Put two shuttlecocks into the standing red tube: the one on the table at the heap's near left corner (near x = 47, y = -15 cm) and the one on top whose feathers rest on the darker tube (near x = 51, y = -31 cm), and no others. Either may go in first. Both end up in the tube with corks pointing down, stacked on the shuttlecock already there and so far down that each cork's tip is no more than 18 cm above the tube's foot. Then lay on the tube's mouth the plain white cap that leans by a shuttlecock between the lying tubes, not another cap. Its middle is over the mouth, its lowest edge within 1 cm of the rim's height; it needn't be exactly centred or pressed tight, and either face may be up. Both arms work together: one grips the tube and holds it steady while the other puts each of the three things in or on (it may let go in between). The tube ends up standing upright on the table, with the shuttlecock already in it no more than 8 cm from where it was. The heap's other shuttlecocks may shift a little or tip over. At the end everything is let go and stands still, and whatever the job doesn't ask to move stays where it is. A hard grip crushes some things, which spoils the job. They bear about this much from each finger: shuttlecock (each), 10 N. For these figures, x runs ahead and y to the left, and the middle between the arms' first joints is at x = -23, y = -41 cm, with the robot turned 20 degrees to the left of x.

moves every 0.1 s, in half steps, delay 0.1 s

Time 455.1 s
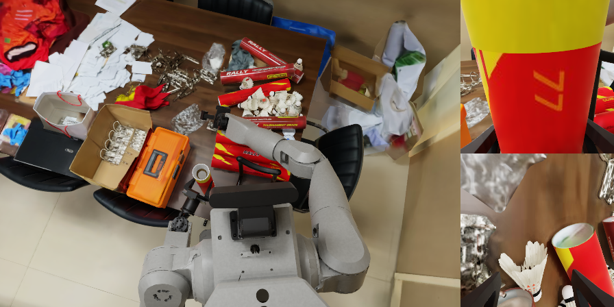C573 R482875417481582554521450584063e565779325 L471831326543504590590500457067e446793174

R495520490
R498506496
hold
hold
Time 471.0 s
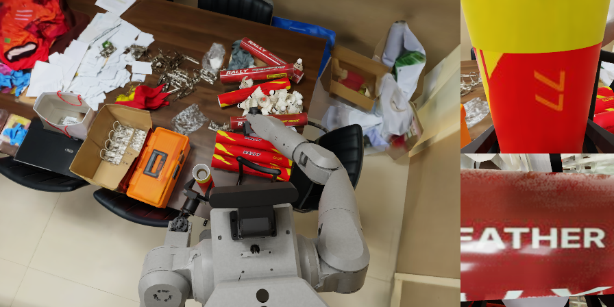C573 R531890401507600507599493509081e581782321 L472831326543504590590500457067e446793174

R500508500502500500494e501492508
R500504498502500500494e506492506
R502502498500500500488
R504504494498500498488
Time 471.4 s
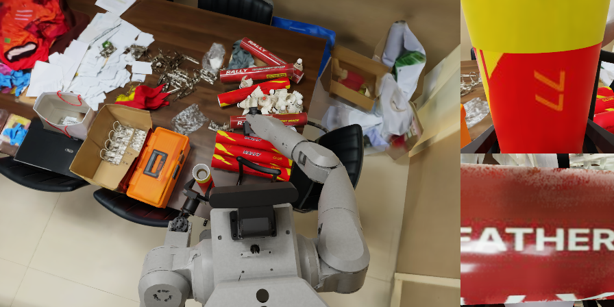C573 R530891401506599509599493509072e581781321 L472831326543504590590500457067e446793174

R504502496500500498488
R504502496500498498488
R500500498500500500494
R502500498500500500494
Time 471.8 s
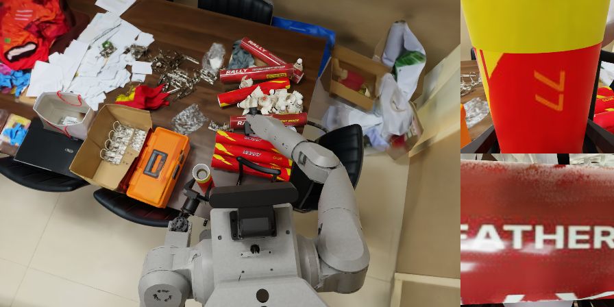C573 R530891401506599508599493509067e581781321 L472831326543504590590500457067e446793174

R504498498496500500494
R504496498492500499504
R506492498486500501500
R508486501482500501500
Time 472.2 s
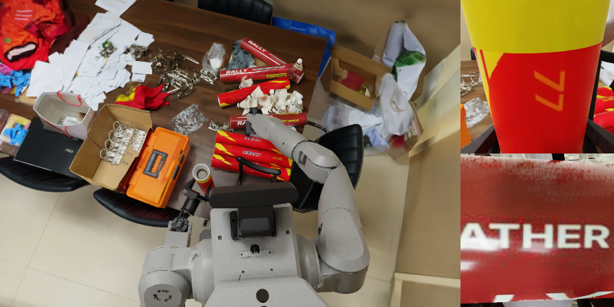C573 R532891401507600503599493509067e580780322 L472831326543504590590500457067e446793174

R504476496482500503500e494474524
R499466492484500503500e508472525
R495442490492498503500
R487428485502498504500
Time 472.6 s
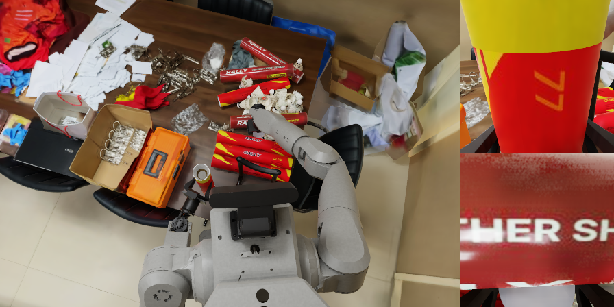C573 R534885399508599494599492510067e583777325 L472831326543504590590500457067e446793174

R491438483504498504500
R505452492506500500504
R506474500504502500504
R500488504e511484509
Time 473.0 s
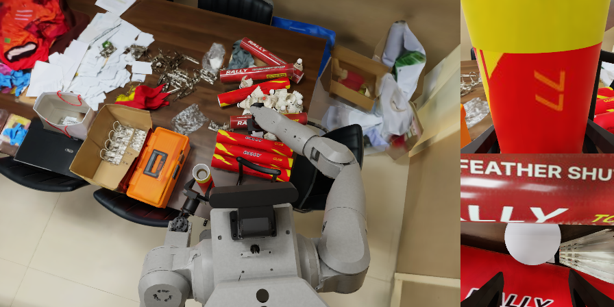C573 R533877395507600496599493511054e592775325 L472831326543504590590500457067e446793174

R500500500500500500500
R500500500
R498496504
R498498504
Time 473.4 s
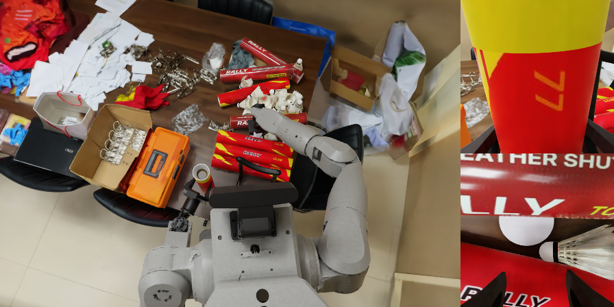C573 R533877394507600495599493511053e593774325 L472831326543504590590500457067e446793174

R495498510502502502507
R493502515506504504507
R490508527509508509520
R485512533513508511517
R488518525510506507515
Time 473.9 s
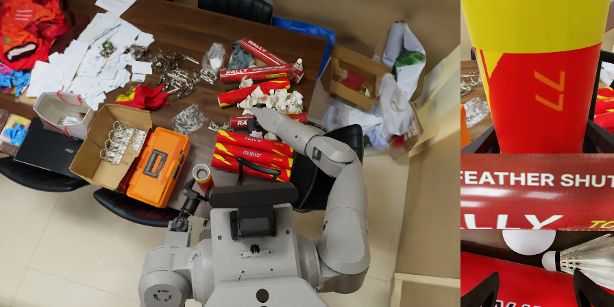C573 R533879399502600501600498507074e592774325 L472831326543504590590500457067e446793174

R489522515506504504507
R489520509
R490516503
R492508501
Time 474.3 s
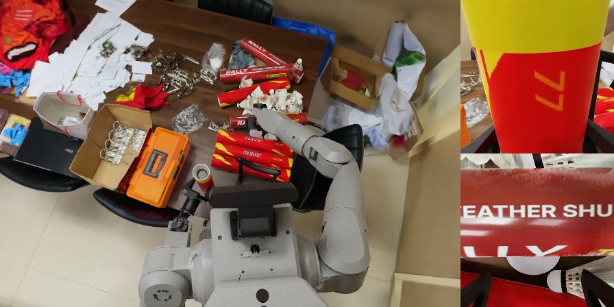C573 R532883401500600503600500505081e590775325 L472831326543504590590500457067e446793174

R494502502
R494498504
R496498504
R496498504
R496496504
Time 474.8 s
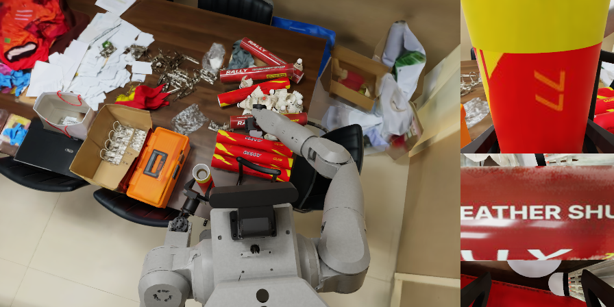C573 R531883401500600503600500505081e589776325 L472831326543504590590500457067e446793174

R498498504
hold
hold
hold
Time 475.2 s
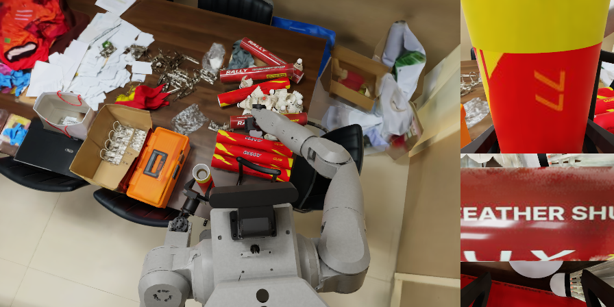C573 R531883401500600503600500505081e588776325 L472831326543504590590500457067e446793174

hold
R500504498
R500510498498500500500
R500520498496500500500
R498528498
R496532496
R496532494
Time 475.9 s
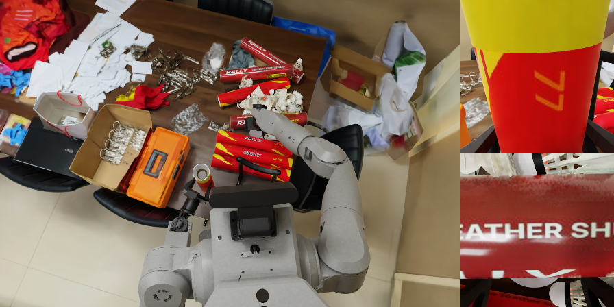C573 R531887402500600503600500504081e585777325 L472831326543504590590500457067e446793174

R499530492
R500524494
R500518496
R500514498
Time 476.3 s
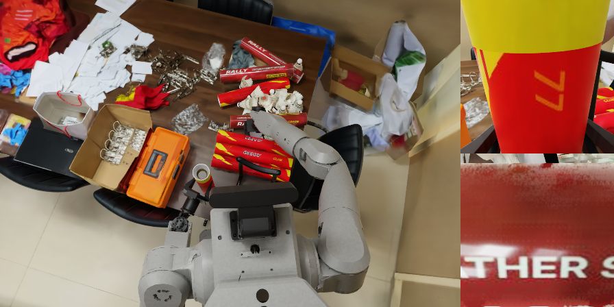C573 R531892401500600502600500505081e581778324 L472831326543504590590500457067e446793174

R500508498
R500504498
R500502498498500502493
R500502498498500502493
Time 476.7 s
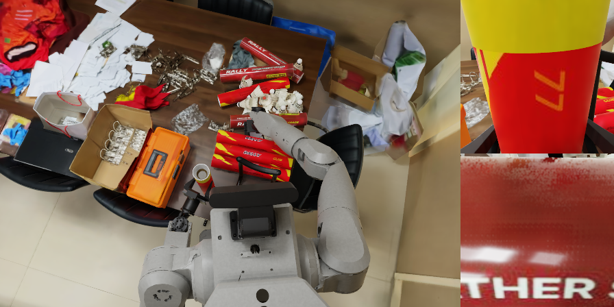C573 R531893401500600502600500505079e580778324 L472831326543504590590500457067e446793174

R500502498500500500486
R498502498500500500486
R498502498500500500486
R498500498500500500486
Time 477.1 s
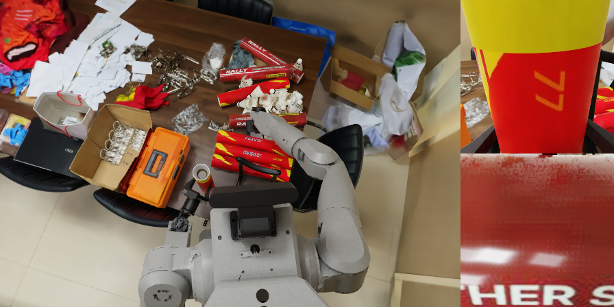C573 R531893401500600502600500504066e580779324 L472831326543504590590500457067e446793174

R498500498500500500493
R498502498498500500493
R502500498498500500493
R502500500
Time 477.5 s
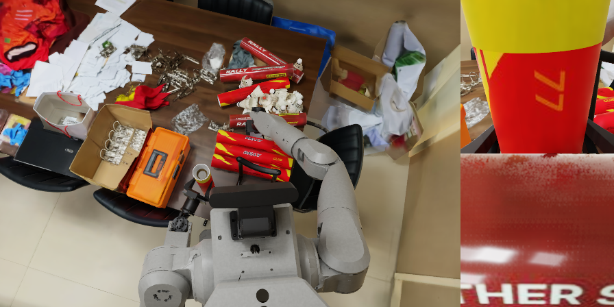C573 R531893401500600501600500504066e579779324 L472831326543504590590500457067e446793174

hold
hold
R502500498500502500490
R500498498502504500490
R498498496502508498490
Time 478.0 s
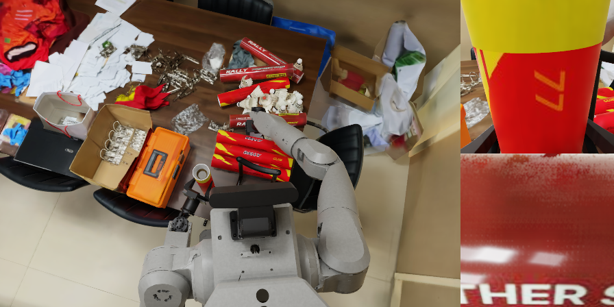C573 R530893401500600502600500504066e580779324 L472831326543504590590500457067e446793174

R502500494504512496490
R504498494506512496490
R503498492506510498490
R504496494506510498490
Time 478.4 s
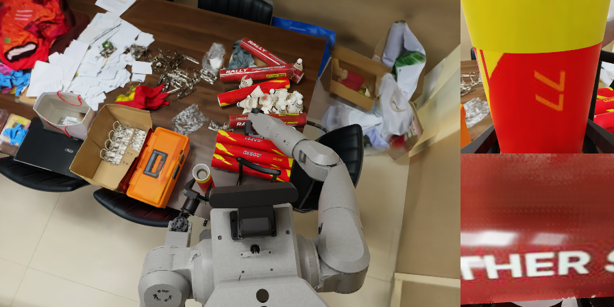C573 R530892400502600506600498497066e582780322 L472831326543504590590500457067e446793174

R506496496508512499490
R504494498510510499490
R504496498510508501490
R506496498510508501490
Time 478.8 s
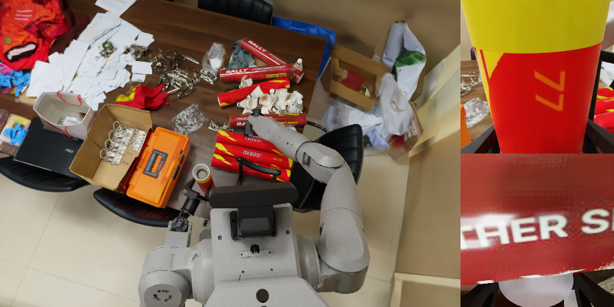C573 R530891399503599512599498490066e586781321 L472831326543504590590500457067e446793174

R506496498510508499490
R506494498510506499490e519512483
R504494498510506499490e519512483
R506498494512506501490
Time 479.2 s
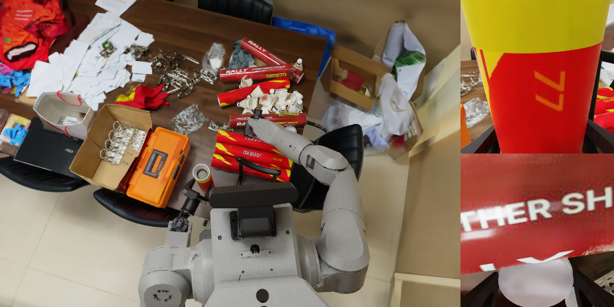C573 R529890400503598519599500485066e589782319 L472831326543504590590500457067e446793174

R510498497512504499490
R510494499512504499490
R510494501512502501490
R508494499512502501490
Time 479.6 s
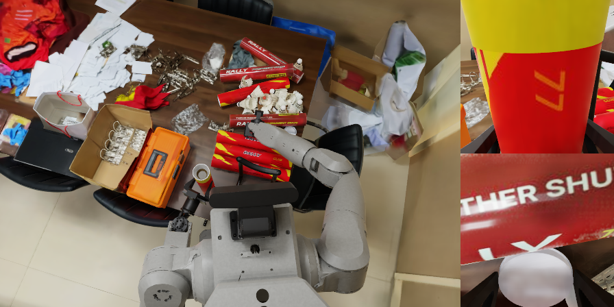C573 R530889399503596527598502483066e593783316 L472831326543504590590500457067e446793174

R508496499512504501490
R508496499514502501490
R506494498514500501490
R508494499512500501490e522492500
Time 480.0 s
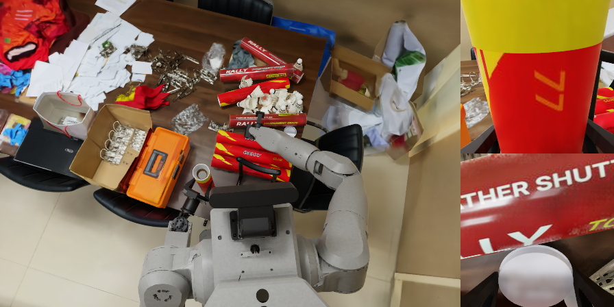C573 R530888399503593536598504482066e597783315 L472831326543504590590500457067e446793174

R510494499512498499490e520490502
R510492501512496499490
R510492501512498499490
R510492501510496499490
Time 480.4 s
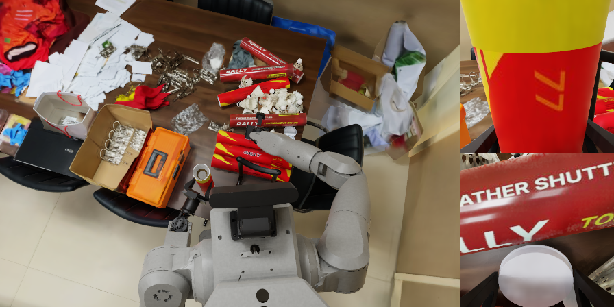C573 R531886399502590544598506484066e601782314 L472831326543504590590500457067e446793174

R508492501510494499490
R508488503510492497490
R510486503508492497490
R510482503504492494490
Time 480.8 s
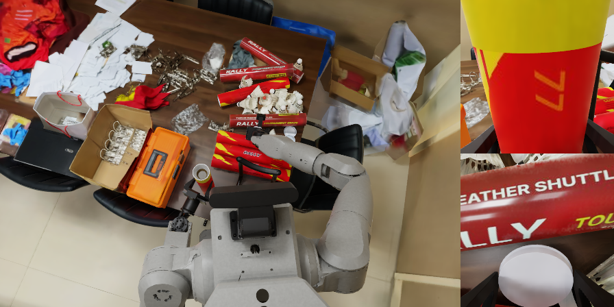C573 R532885399501586551599506489066e604781314 L472831326543504590590500457067e446793174

R510480503503492492490
R506470504501492492490
R502464504496490494490
R500450504496492496490
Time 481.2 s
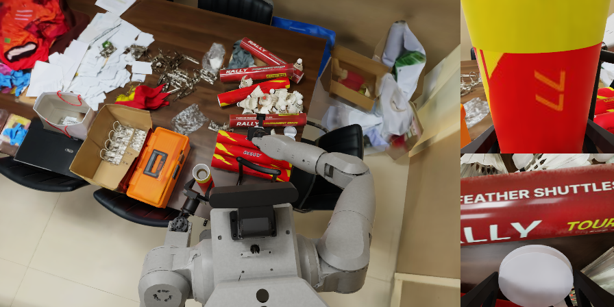C573 R533881399502586551600501495066e607779314 L472831326543504590590500457067e446793174

R502440504496496496490
R502444506
R503452510e518488501
R505470510e512496497
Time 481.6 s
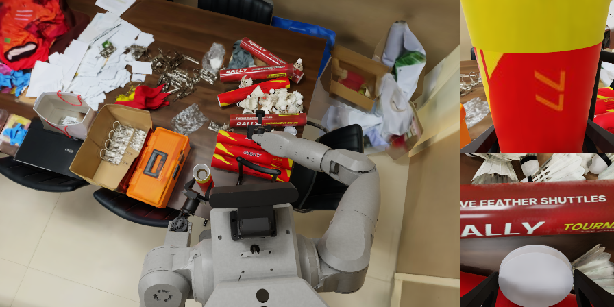C573 R532872398502587549600499498066e610776316 L472831326543504590590500457067e446793174

R506488504
R506502498
R504504494
hold
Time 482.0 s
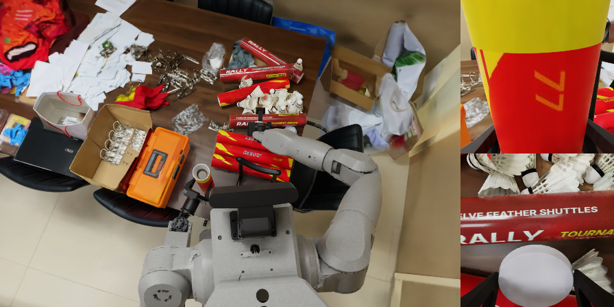C573 R533870399502587549600499497066e611775316 L472831326543504590590500457067e446793174

R504496502
R504498502
hold
hold
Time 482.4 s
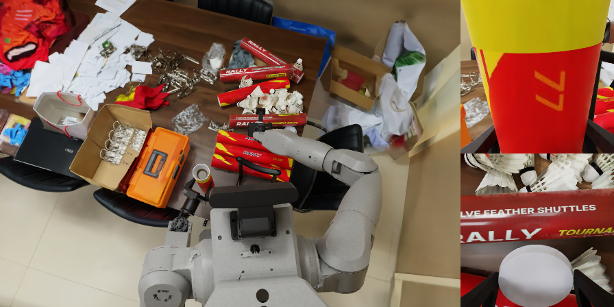C573 R533870399502587549600499497066e611775316 L472831326543504590590500457067e446793174

hold
R498486500498492500490
R496472498498484500490
R492440497498468502490
R492416499498454502490
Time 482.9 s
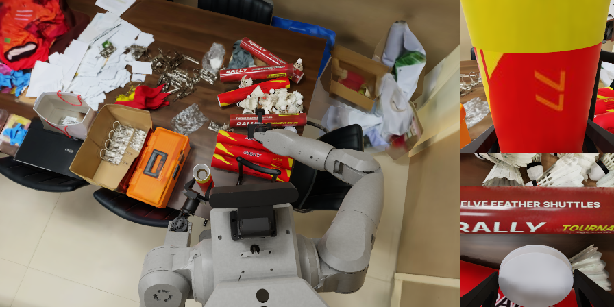C573 R531867396497589546600499510066e615771316 L472831326543504590590500457067e446793174

R490398497500446502490
R488390497500446500490e556444502
R477394484500444500490e548452500
R470408470500444502490
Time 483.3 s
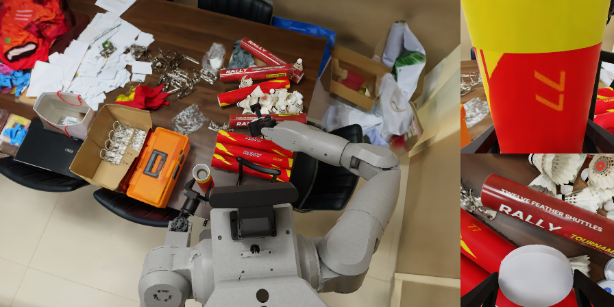C573 R527846395478589541588500547066e625760318 L472831326543504590590500457067e446793174

R466420453498442500490
R463414459502442498490
R459408465506444498490
R453408464506444498490
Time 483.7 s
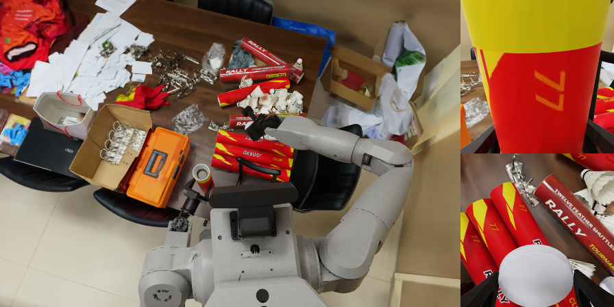C573 R520832383465590527561500579066e630750321 L472831326543504590590500457067e446793174

R447414456506442498490e500452524
R446420452506442496490e494458526
R442428441506444496490
R443432437507442492490
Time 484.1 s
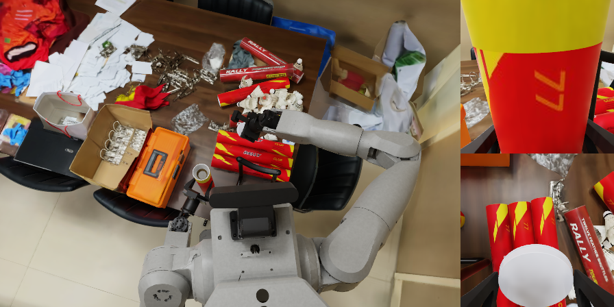C573 R511818373459590514524496597066e629740326 L472831326543504590590500457067e446793174

R433424439508440495490
R426420442508440495490e459460541
R425422438511440493490e449472540
R427440428509442491490
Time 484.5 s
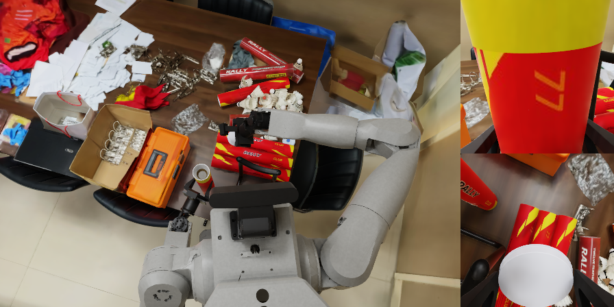C573 R498803362460591504483489598066e622730334 L472831326543504590590500457067e446793174

R433458410503440486490
R424444422507440489490e418464548
R417434429511442489490e406474547
R418450417507442487490
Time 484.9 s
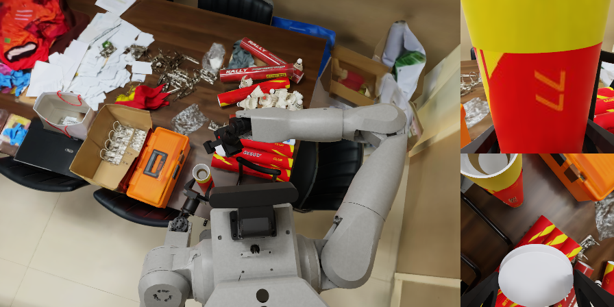C573 R485793347470595494446488583066e608722342 L472831326543504590590500457067e446793174

R428480400502442478490
R419478405506440478490e363478539
R424490424507448483490e374508526
R431514430505456484490e384528517
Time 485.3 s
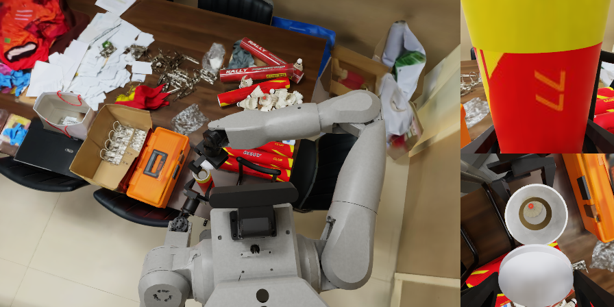C573 R473789331486598489420495560066e589719349 L472831326543504590590500457067e446793174

R462542447499474490490
R484548471496488496490
R498530498e499556492
R498516506e505558490
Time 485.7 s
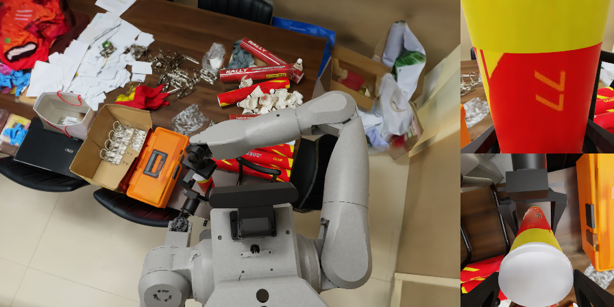C573 R469797325494599488413500549066e578725350 L472831326543504590590500457067e446793174

R496508494
R505512492
hold
hold
